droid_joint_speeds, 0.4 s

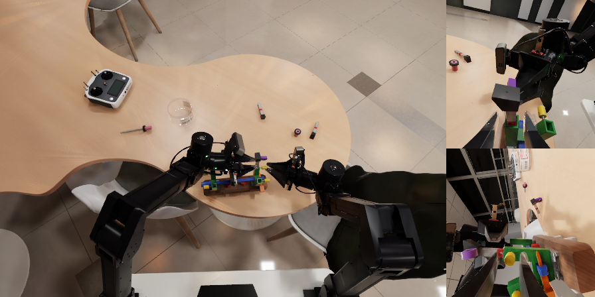R joints -1 103 38 51 -65 86, 378 -153 122, 41 90 -12, -23 -2 -97, 22. L joints -33 118 78 16 54 8, 384 -95 146, 3 -97 -24, -97 -8 24, 27. Camera 48 6 877, 48 -1 -88, -3 -100 -1

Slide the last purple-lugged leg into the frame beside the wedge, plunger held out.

[-0.03, -0.38, 0.30, -1.24, 0.49, -1.46, 0.73, 0.16, 0.05, 0.56, -1.14, -0.54, 0.32, 0.68]
